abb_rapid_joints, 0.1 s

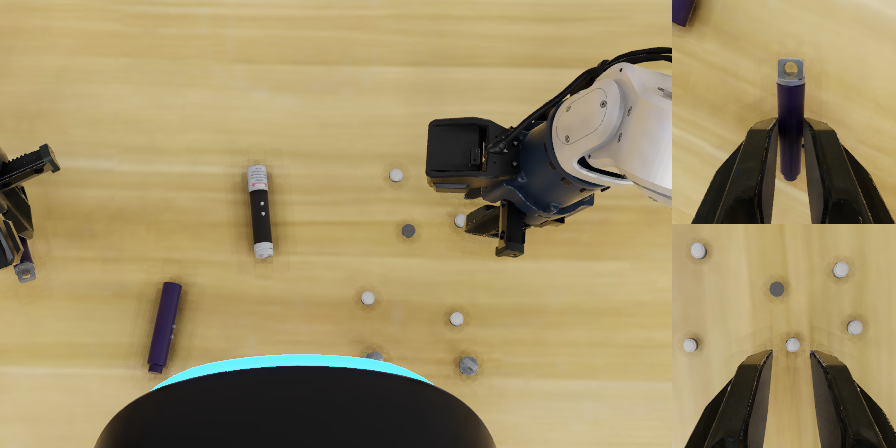R joints -68 -58 97 -3 50 27 34, 263 -97 32, 1 38 -93, 100 -7 -1, 20. L joints -49 56 -58 31 12 -62 -75, 239 198 45, -18 -20 -96, -40 91 -12, 12. Camera 0 1 842, 30 -1 -95, 1 -100 1
T_ROB_R: MoveAbsJ [-68.4,-58.5,96.8,-2.9,49.9,26.9,33.9], vmax, fine, tool0;
T_ROB_R: g_MoveTo 19.5;
T_ROB_L: MoveAbsJ [-48.5,56.5,-58.4,31.5,11.6,-61.7,-75.2], vmax, fine, tool0;
T_ROB_L: g_MoveTo 12.3;

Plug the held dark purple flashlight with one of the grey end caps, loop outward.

T_ROB_L: MoveAbsJ [-51.2,53.6,-58.0,38.4,23.3,-74.6,-71.2], vmax, fine, tool0;
T_ROB_L: g_MoveTo 0.0;
